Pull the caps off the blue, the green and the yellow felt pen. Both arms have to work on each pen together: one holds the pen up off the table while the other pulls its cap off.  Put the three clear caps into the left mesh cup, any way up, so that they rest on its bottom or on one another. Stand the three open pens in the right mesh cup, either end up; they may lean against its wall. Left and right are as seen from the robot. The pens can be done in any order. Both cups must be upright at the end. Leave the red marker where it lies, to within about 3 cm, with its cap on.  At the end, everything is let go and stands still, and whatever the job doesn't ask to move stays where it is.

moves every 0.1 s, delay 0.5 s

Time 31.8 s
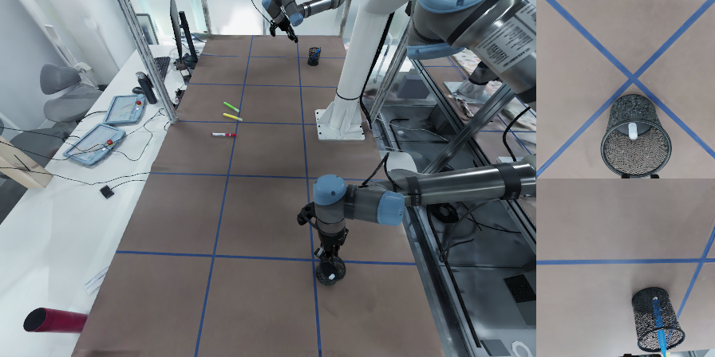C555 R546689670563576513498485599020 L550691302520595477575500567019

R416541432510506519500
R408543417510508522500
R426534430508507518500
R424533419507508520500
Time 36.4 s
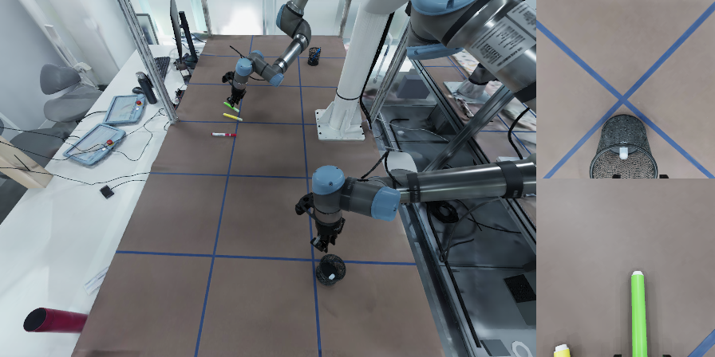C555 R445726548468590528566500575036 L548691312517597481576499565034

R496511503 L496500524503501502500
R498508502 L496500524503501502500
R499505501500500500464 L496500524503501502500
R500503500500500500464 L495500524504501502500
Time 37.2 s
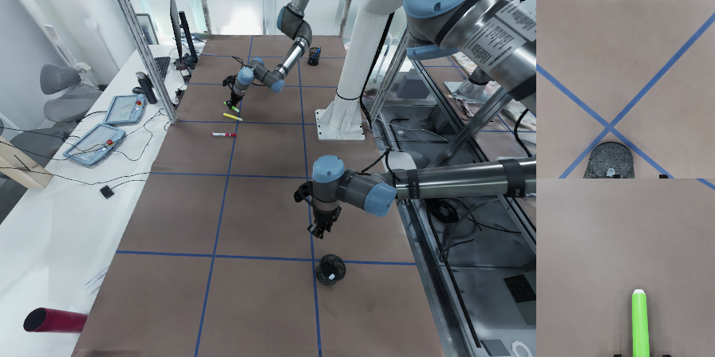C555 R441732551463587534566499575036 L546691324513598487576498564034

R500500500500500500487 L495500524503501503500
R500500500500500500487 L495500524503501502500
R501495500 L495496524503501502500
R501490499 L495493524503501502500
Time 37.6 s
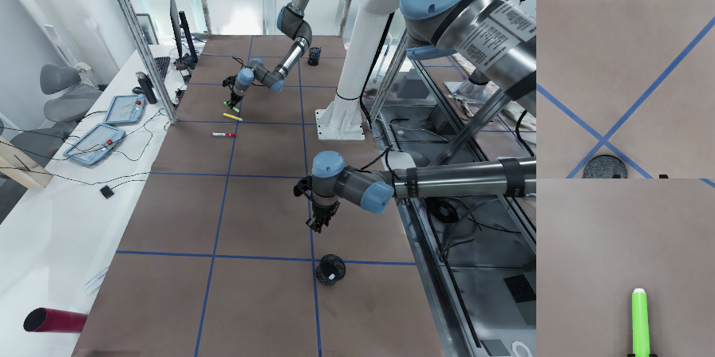C555 R441732551463587534566500575014 L545691329511599490577498564034

R506478496498501499490 L493484533505501503500
R510468494497501498490 L491476542506501504500
R517456490495503496490 L488466556508502506500
R523446487494504495490 L486458567510502507500
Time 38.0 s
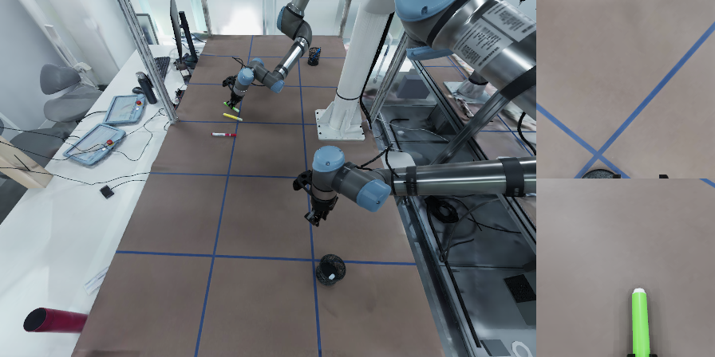C555 R441732551463587534566500575014 L544691335509599492578498563034

R529440482492505494490 L485453575511503507500
R524452486494504495490 L489462559508502506500
R527450484493505494490 L488461562509502506500
R529449483493505494490 L488459564509502506500
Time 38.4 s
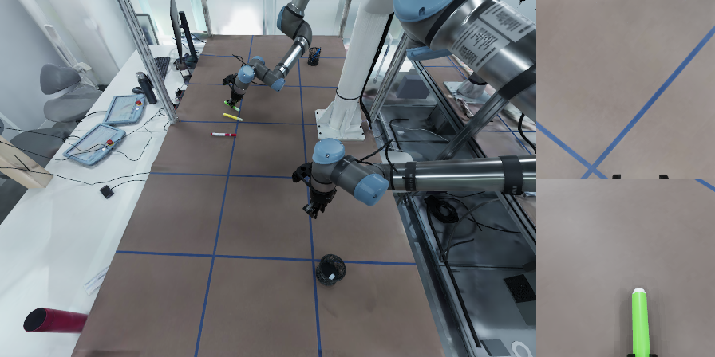C555 R443727549464587532567500575014 L542687343507600496578497562034

R532443480492505493490 L486455571510502507500
R535438478491506493490 L485451577511503507500
R527450482492504494490 L489461560508502506500
R528448481492505494490 L488460562509502506500
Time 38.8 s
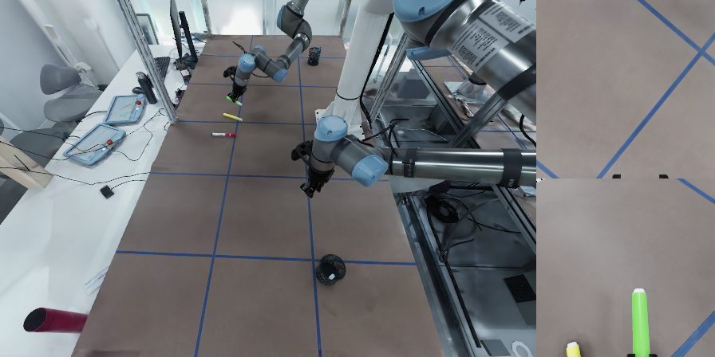C555 R449714545469591528569502572014 L539677359501600504580497560034

R529447480492505494490 L488458564509502506500
R532442478491505493490 L486454571510503507500
R535437475490506493490 L485451577511503507500
R527450481492504494490 L489461560508502506500
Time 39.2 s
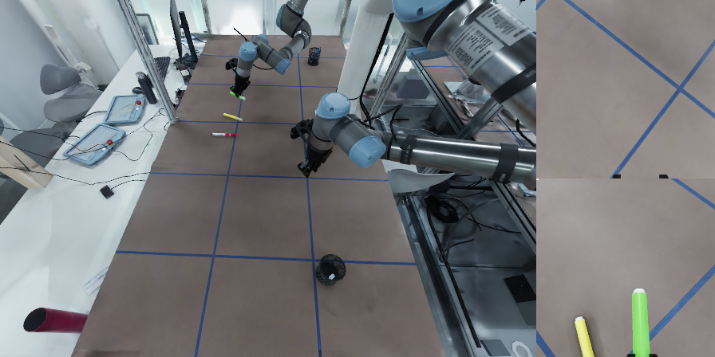C555 R457701540475594523572502569014 L536666376496599512581496559034

R528448480492505494490 L488460562509502506500
R529447480492505494490 L488458564509502506500
R532441478491505493490 L486454570510502507500
R535437476491506493490 L485450576511503508500
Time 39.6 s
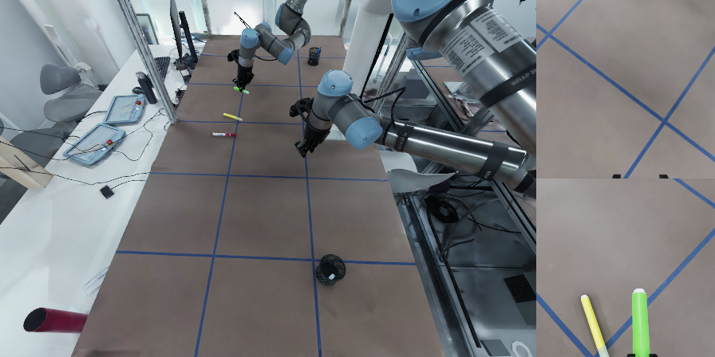C555 R464689534481597517575503566014 L533656392491598520582496557034

R527450481493504494490 L489461560508502506500
R528448480493505494490 L489460562509502506500
R529447480492505494490 L488458564509502506500
R532441478491505493490 L487454571510503507500
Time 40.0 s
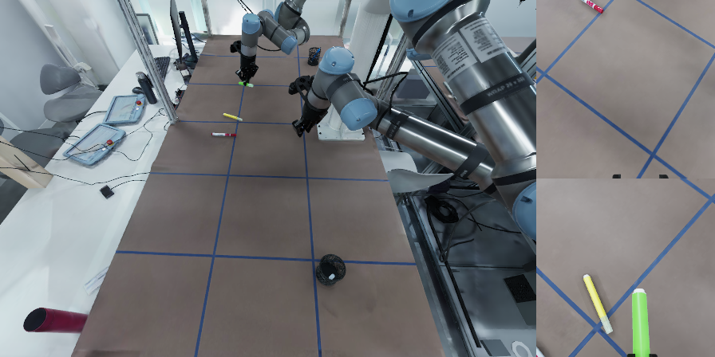C555 R471677529487598511578503563014 L530647407486595527584496555034

R535437476490506493490 L486450576511503507500
R527450481492504495490 L489461560508502506500
R528449480492504494490 L489459561509502506500
R529447480492505494490 L488458564509502506500
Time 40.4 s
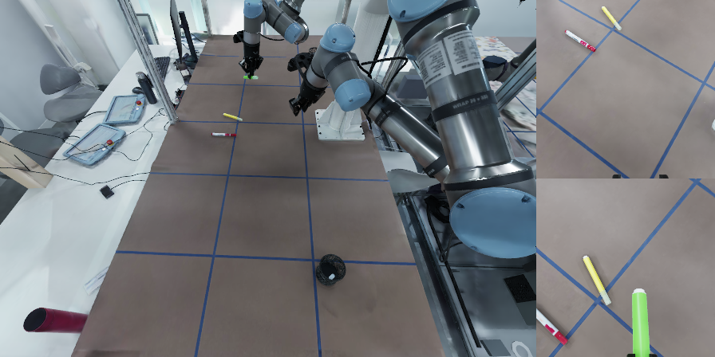C555 R478664524492600505580503559014 L527636423482592535585497553034

R533442477491505493490 L487454570510502507500
R535437475491506493490 L485450576511503507500
R528450481493504494490 L489461560508502506500
R528448481492505494490 L488460562509502506500
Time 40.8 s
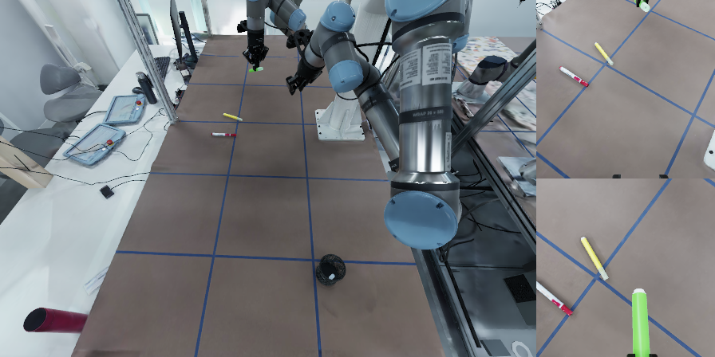C555 R486651518498600498583503556014 L524626440478588543586497551034

R529447480492505494490 L488459564509502506500
R532441478491505493490 L486454571510502507500
R533441477491505493490 L486454571510502507500
R532443478491505494490 L487455569510502507500
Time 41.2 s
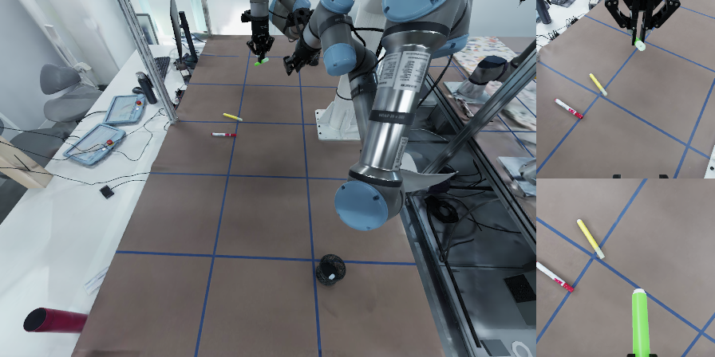C555 R493638512503600491585502552014 L521615456474582550587498549034

R526453482493504495490 L489463557508502505500
R521462486495503496490 L492471545506502504500
R514474492496502497490 L494481530504501503500
R508484496498502498490 L496488518
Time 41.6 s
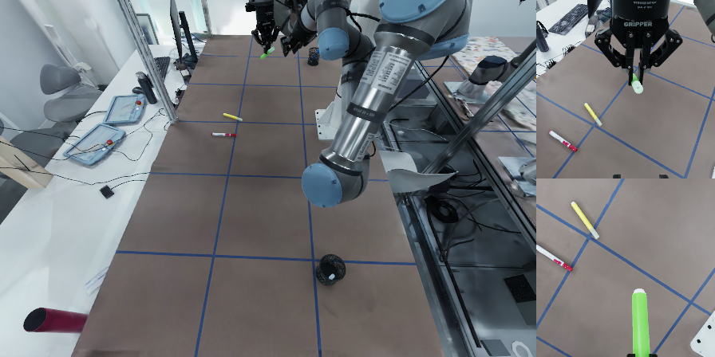C555 R500625507508598484587501549014 L518605472471577557588499547034

R504491498 L498494510
R502495500 L499497505
R501497500 L499499503
R500498501
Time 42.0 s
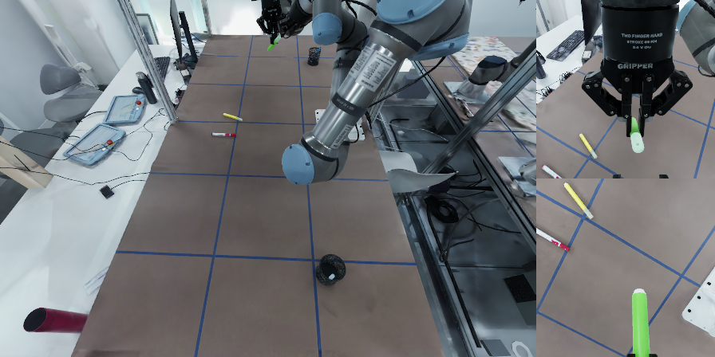C555 R506614503511597478589500546014 L515596485469572562589500545034

R500498501
hold
hold
hold
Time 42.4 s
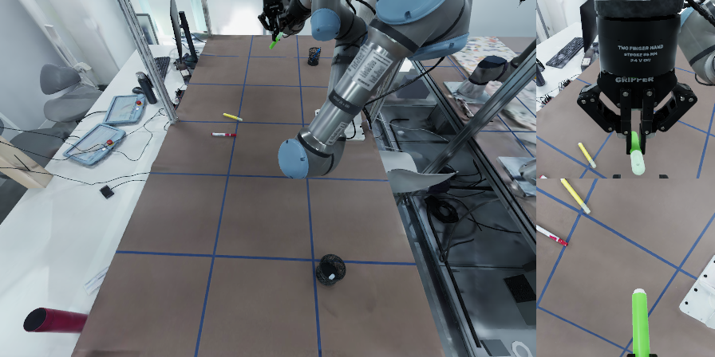C555 R507613502512597477589500545014 L515595487468571563589500545034

hold
L499502501
L499504503
L497508507
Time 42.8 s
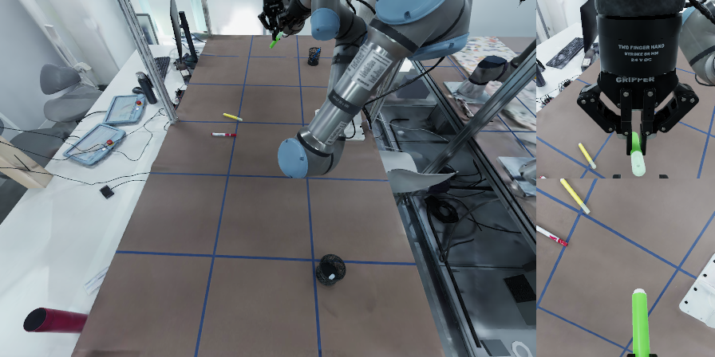C555 R508612502512597477590500544014 L515595487468571563589500545034

L495511510
L494513512500501499500
L493515514
L492516514
L492516515
L493515513
L494513511
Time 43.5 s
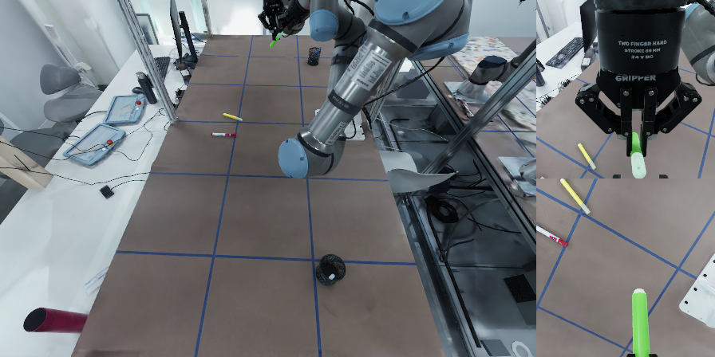C555 R507612502512597477590500545014 L514597489468571563589500545034

L496509508500500500466
L498506505500500500466
L499503502500500500466
L500502501
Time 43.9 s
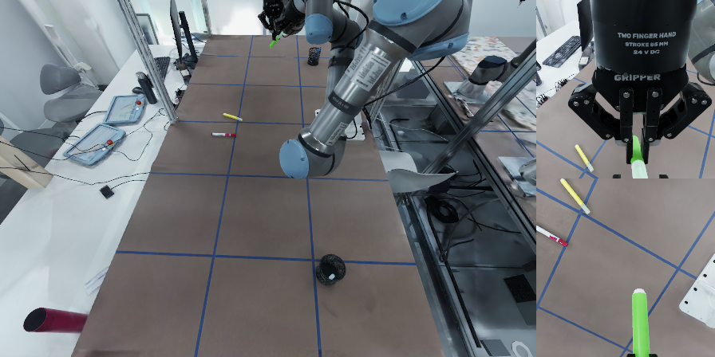C555 R507612502512597477590500545014 L512600493469571563590499545034

L500501500500500500477
L500501500500500500486
L500501500500500500486
L500501500500500500486
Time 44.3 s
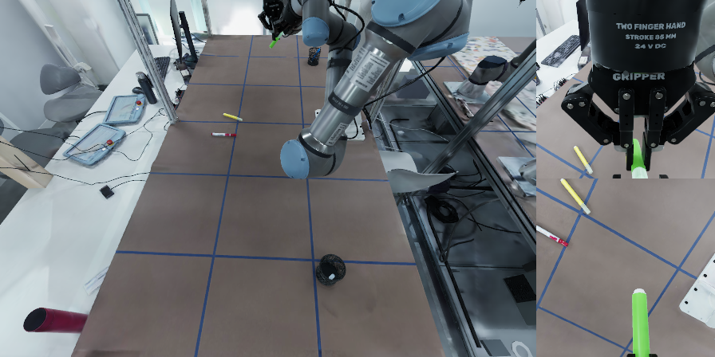C555 R507612502512597477590500545014 L511603494469571563590499545024

L500499498
L501497497
L503492492
L505487488
L508479481
L511473476
L511472476
L511474477
